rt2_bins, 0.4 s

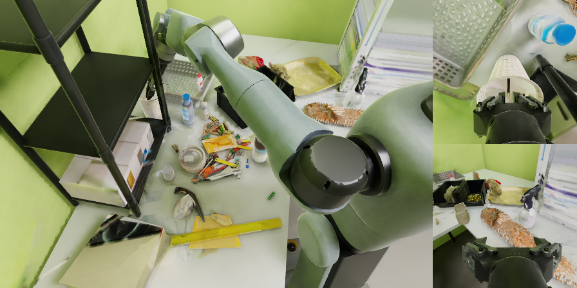R 300 -321 128, 78 24 -57, 27 -96 -4, 103. L 663 465 113, -3 45 -89, -100 -6 0, 17. Camera -179 441 875, 58 -17 -80, -28 -96 0

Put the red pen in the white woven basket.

0 128 128 128 128 128 128 0 117 93 170 117 131 132 208
